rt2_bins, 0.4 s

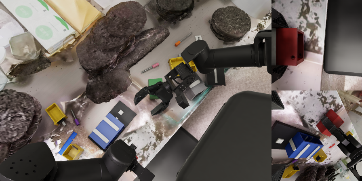R 299 -81 87, 15 86 -50, 66 29 69, 108. L 208 97 13, 0 0 -100, -8 100 0, 71. Camera 178 68 946, 22 -23 -95, -72 -69 0

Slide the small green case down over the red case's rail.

0 128 128 128 128 128 128 0 128 127 128 128 127 128 60
